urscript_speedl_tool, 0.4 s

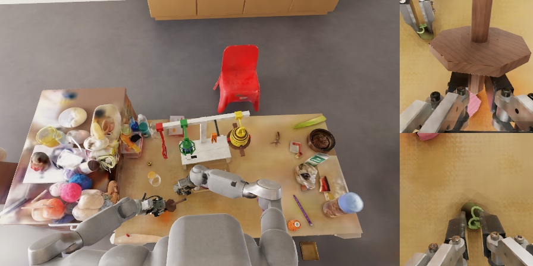R -132 1438 337, -40 91 -9, -40 -8 91, 16. L -184 1382 245, 57 80 17, 22 5 -97, 17. Camera 1451, -1 89 46, 100 1 0

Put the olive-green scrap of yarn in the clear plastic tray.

speedl(in_tool([0.023, 0.003, -0.221, 0.01, -0.01, 0.01]), a=5) # right
rq_move(254) # right
speedl(in_tool([0.000, 0.000, 0.000, 0.00, 0.00, 0.00]), a=5) # left
rq_move(255) # left
